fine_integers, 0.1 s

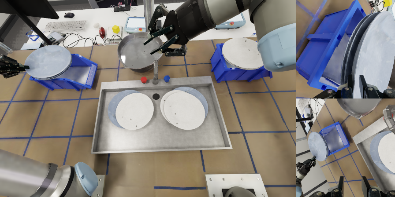R 520 -9 424, 18 72 -67, -44 -55 -71, 31. L 658 684 201, 40 -60 -69, 38 -58 72, 14. Camera 227 -10 687, 41 4 -91, -2 -100 -6
52036,-945,42398,-22204,6136,310,3118,65780,68389,20116,22571,6721,2996,1392

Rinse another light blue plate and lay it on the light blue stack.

52036,-949,42420,-22203,6139,308,3069,65509,68854,20217,22592,6725,2974,1988
